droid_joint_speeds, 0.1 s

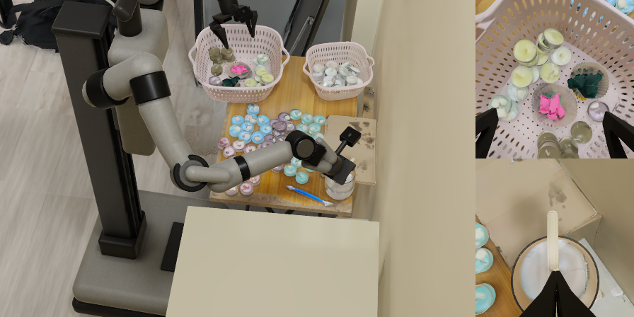R joints -38 32 -37 -95 16 50 -40, 604 -71 100, 30 50 -81, 86 -51 1, 0. L joints -81 121 -105 -127 33 9 -38, 248 325 159, 35 -37 -86, -74 -67 -2, 89. Torso joints 580. Base. Camera 561 -1401 1782, -11 61 -78, 98 18 0

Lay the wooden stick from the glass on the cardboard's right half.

[0.00, 0.00, 0.01, -0.01, 0.00, 0.00, 0.00, 0.71, 0.00, 0.00, 0.00, 0.00, 0.00, 0.00, 0.00, 0.00, 0.000, 0.000, 0.000, 0.00]
